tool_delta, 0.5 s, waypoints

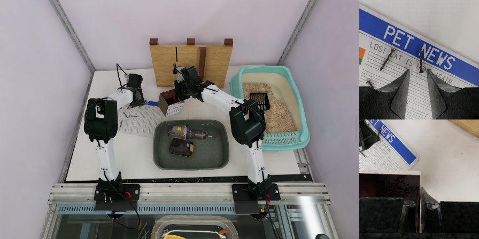R -42 829 634, -56 65 52, 80 25 54, 3. L -264 923 656, -16 82 54, 97 2 26, 28. Camera 949, -3 86 51, 100 3 0

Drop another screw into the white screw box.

R500500500500500500497 L506505512500505498501
